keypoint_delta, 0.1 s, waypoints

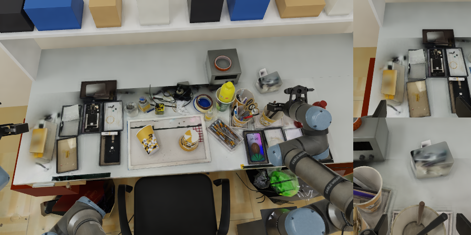R 465 1052 550, -7 79 60, 100 2 8, 88. L -531 779 322, -6 86 50, 100 2 9, 88. Camera 1220, 0 91 42, 100 0 0

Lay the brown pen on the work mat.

R502507499501500500501500500
